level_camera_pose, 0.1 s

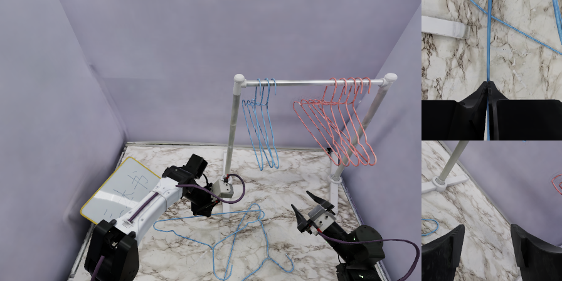R 299 635 346, -54 -2 84, 66 -64 40, 63. L 1 747 357, 61 79 -5, 11 -14 -98, 3. Camera 896, 1 72 69, 100 -1 0
R575659337446498584566436540063 L500687339561579495511486402003

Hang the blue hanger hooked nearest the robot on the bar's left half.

R568665335434500575546421540063 L493683335563575481487486402000
